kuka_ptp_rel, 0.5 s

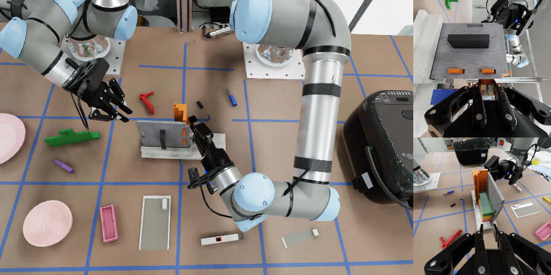R joints 74 -101 138 -126 -48 -93, 401 -163 162, 17 63 -75, 97 -25 1, 27. L joints -97 -143 -65 -153 55 89, 425 31 163, -89 -46 3, 4 0 100, 29. Camera 826 17 823, -47 7 -88, 2 100 7

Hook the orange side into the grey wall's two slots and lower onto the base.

R: GRIP(27.5)
L: PTP_REL {A1 -0.02, A2 0.59, A3 -0.77, A4 1.26, A5 0.03, A6 -0.19}
L: GRIP(0.2)
